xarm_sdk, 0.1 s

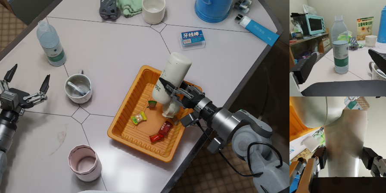R 516 -54 145, 64 76 -14, -47 53 71, 60. L 522 342 129, 97 -24 -1, -24 -97 0, 100. Camera 46 -29 1132, 38 3 -92, 9 -100 0
right.set_servo_cartesian([515.9, -54.2, 144.9, 101.1, 44.1, 147.5])
right.set_gripper_position(508)
left.set_servo_cartesian([522.1, 342.1, 129.2, 150.1, -89.7, 15.8])
left.set_gripper_position(846)

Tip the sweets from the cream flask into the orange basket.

right.set_servo_cartesian([516.0, -54.5, 149.1, 100.0, 36.8, 145.7])
right.set_gripper_position(376)
left.set_servo_cartesian([522.2, 342.2, 129.2, 136.3, -89.7, 29.5])
left.set_gripper_position(847)
